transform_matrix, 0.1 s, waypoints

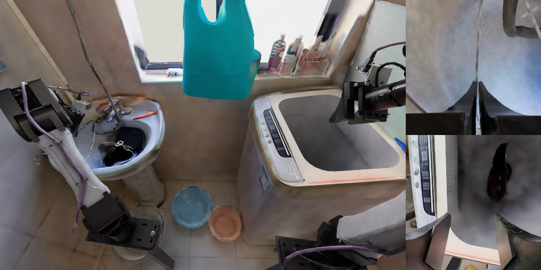R 338 -356 674, 61 22 -76, 14 -98 -17, 59. L 356 684 485, 37 24 -90, -10 -95 -30, 2. Camera -107 5 1034, 68 11 -73, 13 -99 -3
right matrix: 0.782 0.141 0.608 0.338 0.004 -0.975 0.221 -0.356 0.624 -0.171 -0.763 0.674; gripper: 0.059
left matrix: 0.925 -0.096 0.368 0.356 -0.195 -0.951 0.242 0.684 0.327 -0.295 -0.898 0.485; gripper: 0.002

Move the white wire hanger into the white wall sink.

right matrix: 0.789 0.142 0.598 0.338 0.004 -0.974 0.226 -0.356 0.615 -0.176 -0.769 0.672; gripper: 0.060
left matrix: 0.907 -0.083 0.412 0.366 -0.205 -0.943 0.261 0.688 0.367 -0.321 -0.873 0.496; gripper: 0.000
